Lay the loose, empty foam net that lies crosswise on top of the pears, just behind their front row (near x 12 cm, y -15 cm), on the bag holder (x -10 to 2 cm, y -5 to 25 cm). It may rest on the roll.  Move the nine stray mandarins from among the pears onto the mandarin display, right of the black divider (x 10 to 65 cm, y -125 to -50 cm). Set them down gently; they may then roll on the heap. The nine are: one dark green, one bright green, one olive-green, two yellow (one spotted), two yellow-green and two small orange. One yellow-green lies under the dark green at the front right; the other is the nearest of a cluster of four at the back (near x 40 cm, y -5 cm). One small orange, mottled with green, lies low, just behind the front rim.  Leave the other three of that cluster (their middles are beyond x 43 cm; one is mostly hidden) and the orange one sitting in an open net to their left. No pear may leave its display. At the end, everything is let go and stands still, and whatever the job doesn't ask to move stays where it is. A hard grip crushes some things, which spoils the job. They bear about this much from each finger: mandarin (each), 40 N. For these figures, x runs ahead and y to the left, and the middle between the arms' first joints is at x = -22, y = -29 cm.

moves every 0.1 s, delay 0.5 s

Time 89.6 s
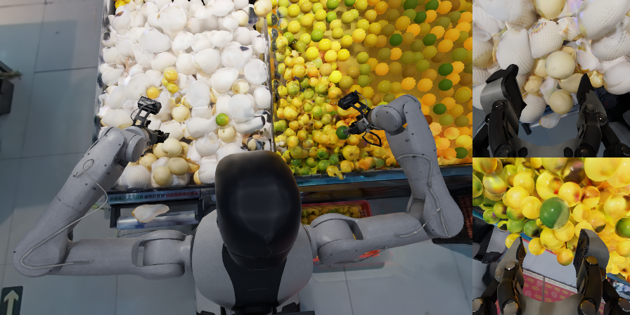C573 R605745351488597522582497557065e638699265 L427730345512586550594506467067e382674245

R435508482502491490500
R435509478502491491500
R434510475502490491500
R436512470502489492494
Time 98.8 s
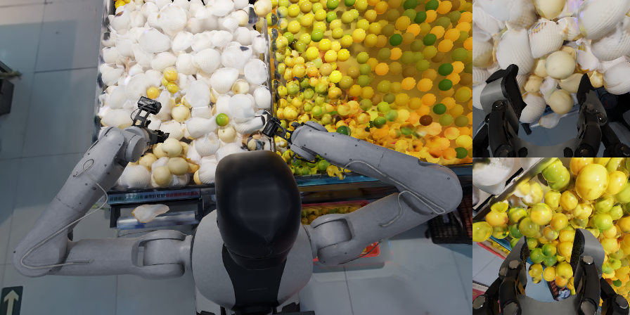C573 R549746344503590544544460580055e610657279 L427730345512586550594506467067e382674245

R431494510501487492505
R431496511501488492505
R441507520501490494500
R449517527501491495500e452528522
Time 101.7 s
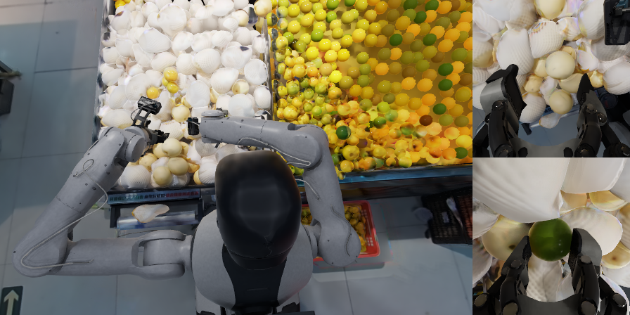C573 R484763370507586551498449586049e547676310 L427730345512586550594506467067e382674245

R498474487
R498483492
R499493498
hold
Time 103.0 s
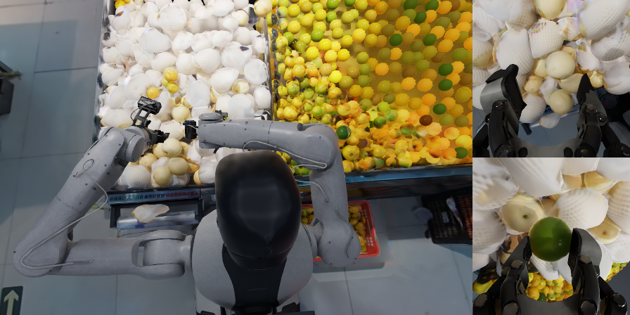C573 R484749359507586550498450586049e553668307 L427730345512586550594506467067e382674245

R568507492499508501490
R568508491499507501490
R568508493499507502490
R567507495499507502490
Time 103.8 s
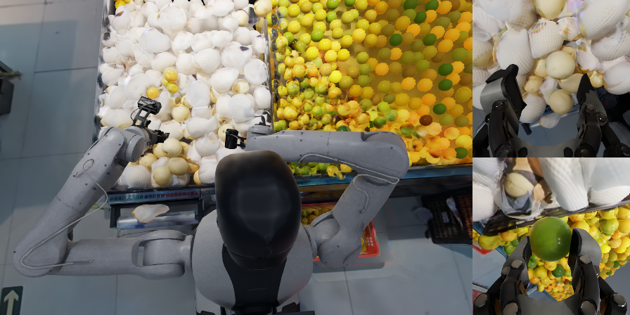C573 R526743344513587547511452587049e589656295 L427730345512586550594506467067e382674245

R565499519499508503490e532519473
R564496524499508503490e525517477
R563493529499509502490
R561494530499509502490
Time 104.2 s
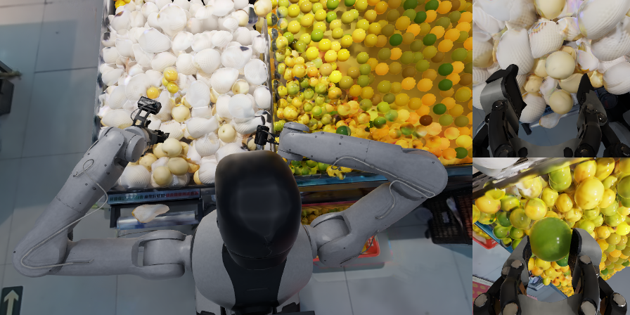C573 R553745345516588544520454586049e610661286 L427730345512586550594506467067e382674245

R558501531500508501490
R556509530499507501490
R540527523498505501490
R526540518499503501490
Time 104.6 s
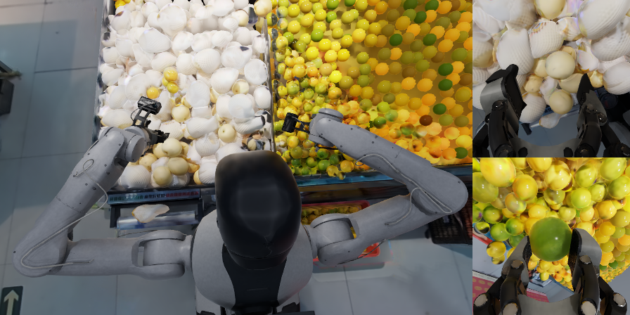C573 R578744354518590540529456585049e623669277 L427730345512586550594506467067e382674245

R513542510
R509535506
R505526505
R504521504
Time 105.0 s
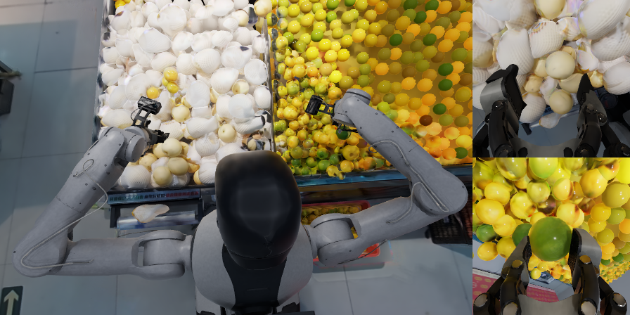C573 R599746367520590538537457582049e626674277 L427730345512586550594506467067e382674245

R502512502
R501505500
R502501501
hold
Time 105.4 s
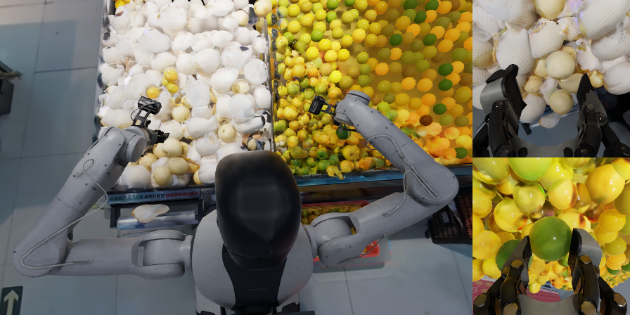C573 R604759372519591537539458582049e626678281 L427730345512586550594506467067e382674245

hold
R501500500500500499514
R500500499500500499514
R500500499500500500511
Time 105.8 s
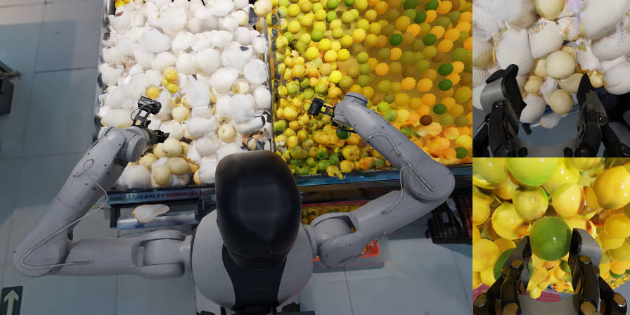C573 R604763373519591537539459582049e625679283 L427730345512586550594506467067e382674245

hold
hold
hold
hold
R498491496
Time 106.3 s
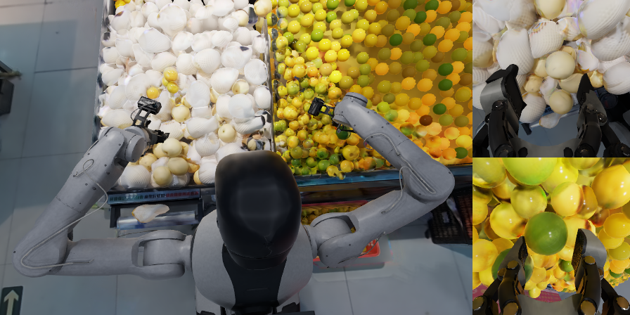C573 R605763373520591537539458582060e625679283 L427730345512586550594506467067e382674245

R496482493
R494464491
R493452490
R499449486506508508505
R505454480510516516505
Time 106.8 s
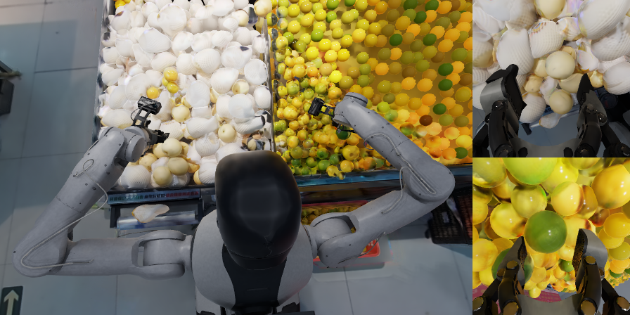C573 R604763373520591537539458582061e626678282 L427730345512586550594506467067e382674245

R509468477510519521505
R509478479510519521500
R508486482509517519500
R506489485508513516500
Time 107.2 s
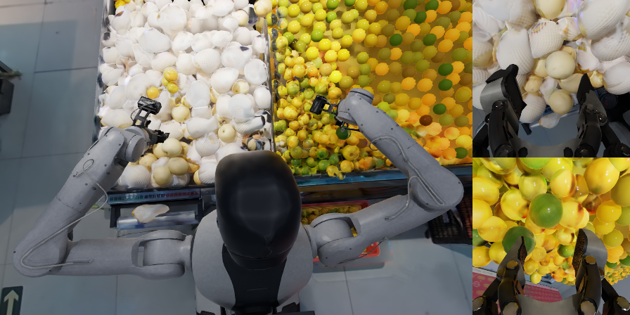C573 R603749368519591536542459581062e628677276 L427730345512586550594506467067e382674245

R504492490506509512500
R501494494504507510500
R500495497503504505500
R500497499
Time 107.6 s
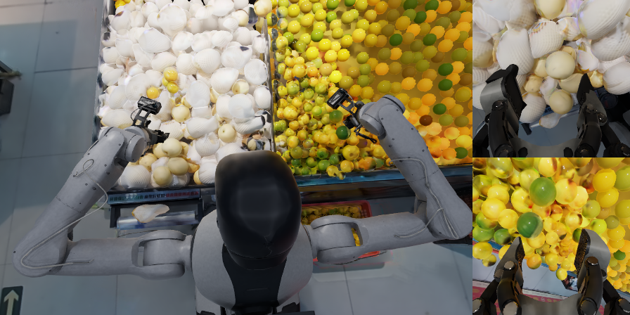C573 R607737360507590543571465562067e637690263 L427730345512586550594506467067e382674245

hold
hold
hold
hold
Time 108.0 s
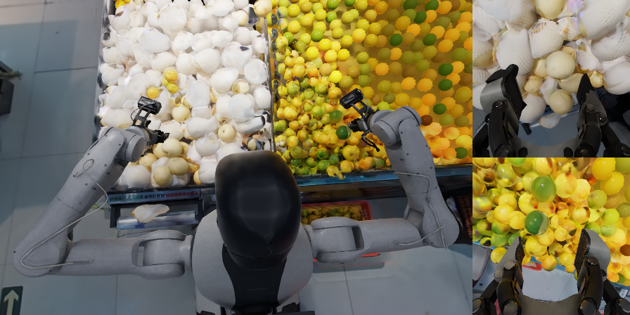C573 R609734356499588548582473550068e640708259 L427730345512586550594506467067e382674245

hold
hold
hold
hold
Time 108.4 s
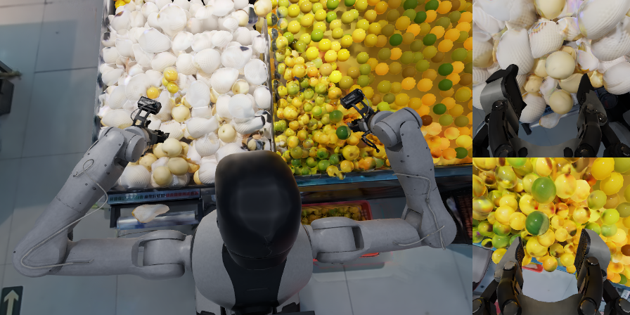C573 R608734356498587549583474549068e640710258 L427730345512586550594506467067e382674245

hold
hold
hold
hold
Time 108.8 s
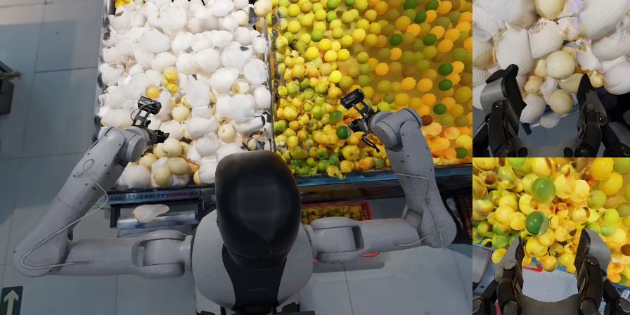C573 R609734356499587549583474549068e640710258 L427730345512586550594506467067e382674245

hold
hold
hold
hold
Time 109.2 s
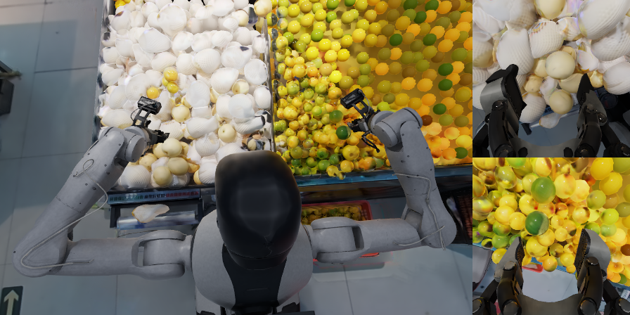C573 R609734356499587549583474549068e640710258 L427730345512586550594506467067e382674245

hold
hold
hold
hold
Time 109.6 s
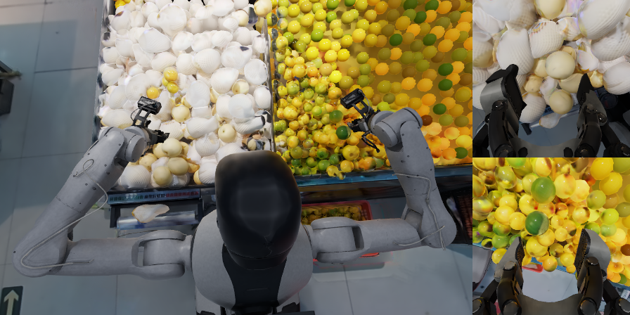C573 R609734356499587549583474549068e640710258 L427730345512586550594506467067e382674245

done
